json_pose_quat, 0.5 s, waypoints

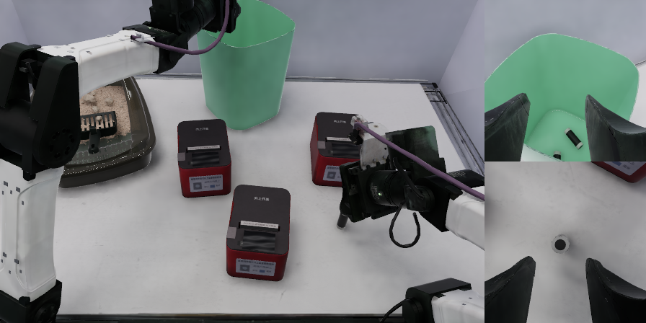R 233 -230 95, 66 28 -70, 38 -93 -1, 47. L 568 21 320, 90 -45 2, -45 -90 0, 47. Camera -243 3 699, 69 -2 -72, -1 -100 2
{"right": {"position": [0.233, -0.230, 0.095], "rotation": [0.080, -0.905, -0.174, -0.380], "gripper": 0.047}, "left": {"position": [0.568, 0.021, 0.320], "rotation": [0.163, 0.681, -0.161, 0.695], "gripper": 0.047}}

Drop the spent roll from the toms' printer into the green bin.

{"right": {"position": [0.227, -0.233, 0.086], "rotation": [0.079, -0.905, -0.183, -0.376]}, "left": {"position": [0.514, 0.049, 0.344], "rotation": [0.167, 0.664, -0.156, 0.712]}}
